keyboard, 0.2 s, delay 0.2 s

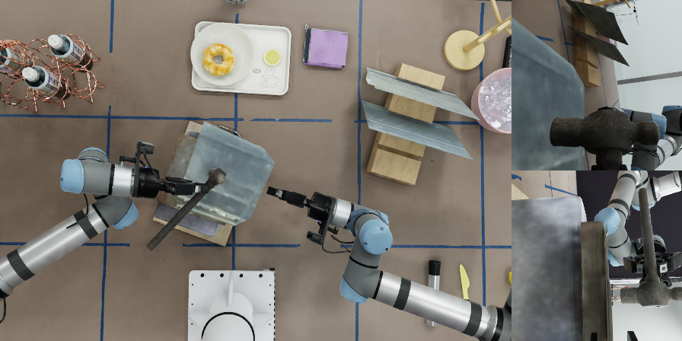R 72 1133 -7, -95 0 31, 0 -100 0, 31. L -107 1043 2, 95 31 -9, 29 -94 -17, 22. Camera 1300, 2 100 4, 100 -2 0

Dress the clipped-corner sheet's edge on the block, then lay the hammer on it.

R> d5 s2 z40 L> d11 f9 w9 i10 e1 j8 x22
